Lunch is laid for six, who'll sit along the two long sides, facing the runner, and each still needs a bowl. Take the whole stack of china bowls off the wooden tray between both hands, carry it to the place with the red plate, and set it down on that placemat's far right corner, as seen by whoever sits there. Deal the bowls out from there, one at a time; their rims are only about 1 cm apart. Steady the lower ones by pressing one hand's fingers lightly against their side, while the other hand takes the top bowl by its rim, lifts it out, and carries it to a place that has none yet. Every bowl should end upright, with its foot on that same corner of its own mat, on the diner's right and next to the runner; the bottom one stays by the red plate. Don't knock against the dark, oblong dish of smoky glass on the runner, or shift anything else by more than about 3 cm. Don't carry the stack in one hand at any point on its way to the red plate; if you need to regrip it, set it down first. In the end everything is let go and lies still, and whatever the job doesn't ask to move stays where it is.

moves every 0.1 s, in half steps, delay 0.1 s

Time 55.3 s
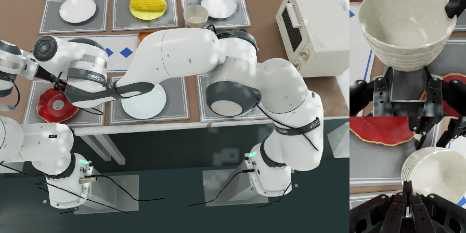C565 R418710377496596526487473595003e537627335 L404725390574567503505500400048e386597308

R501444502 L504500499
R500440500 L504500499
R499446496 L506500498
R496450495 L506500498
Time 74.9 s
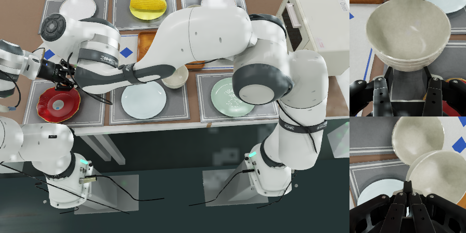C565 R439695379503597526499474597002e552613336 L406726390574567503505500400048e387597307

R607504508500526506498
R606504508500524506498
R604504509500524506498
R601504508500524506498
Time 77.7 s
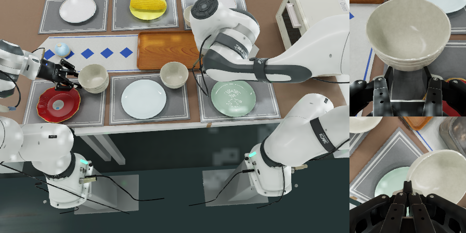C565 R543698388520597516567475570002e618600305 L405726390574567504505500400048e387597307

R601488514508524504498
R602488516508524504498
R602488518509522503498
R602488518509522503498
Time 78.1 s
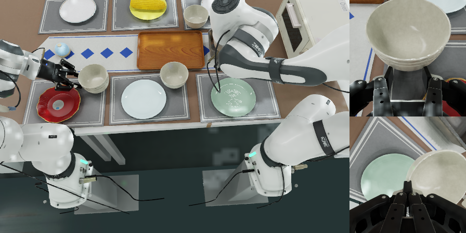C565 R557698389521597512575476562002e624603298 L405726390574567504505500400048e387597307

R604488517509522501498
R602490518509522501498
R598506517509520501498
R591524517509518501498
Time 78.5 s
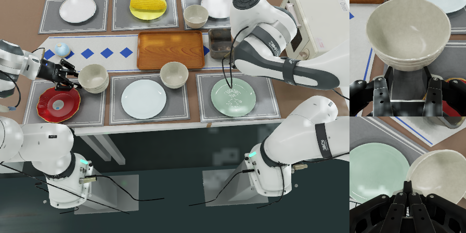C565 R573699390523597510582475551002e627607291 L405726390574567504505500400048e387597307

R583534516509514501498
R557552515509510501498
R536568516509506503498
R522576516509504503498
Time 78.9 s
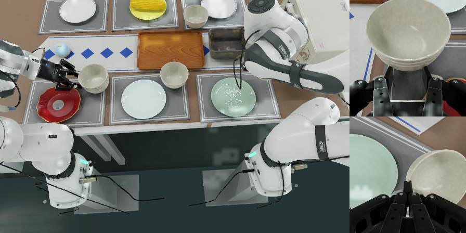C565 R582707390524597509585475547002e627608288 L405726390574567504505500400048e387597307

R512572517509502501498
R509566520508502499498
R505550523506504500498
R503540524506504498498e484476543
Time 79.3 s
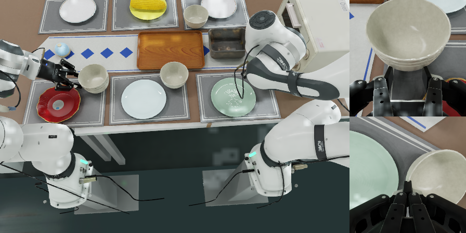C565 R583718389522597510585476547002e626607289 L405726390574567504505500400048e387597307

R502522527506504498498e489482537
R500510527506502498498
R495502525506502500529
R495498523506502500529
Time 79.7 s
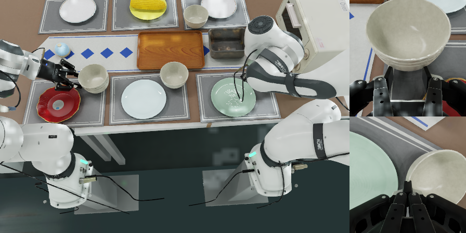C565 R584720390523597510585475547002e625606291 L405726390574567504505500400048e387597307

R495498523506502500529
R495500523504502501516
R486472515
R477444505
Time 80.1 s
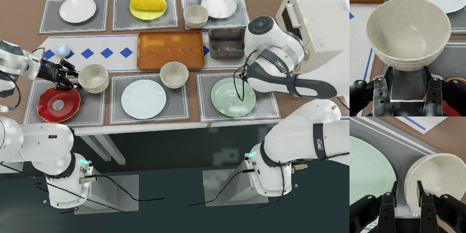C565 R583720391522597512585475546031e625606291 L405726390574567504505500400048e387597307

R477436501
R455440496499492504500
R432448492497484509500
R414452487496476514500
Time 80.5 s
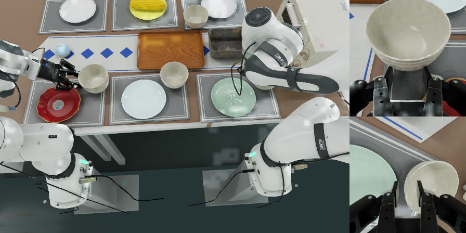C565 R576712394520597514584475549031e627606294 L405726390574567504505500400048e387597307

R433462486495480510500
R429472489495478512500
R424482493494474513500
R411488497492470515500
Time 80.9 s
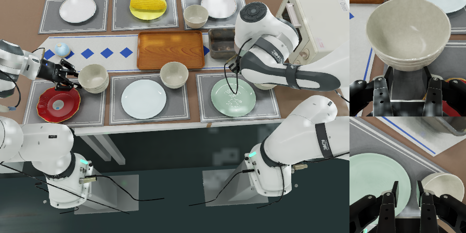C565 R567708394514598516580479557031e629606297 L405726390574567504505500400048e387597307

R400494502493466517500
R395498506493466517500
R396500508491466518500
R396502510490468516505
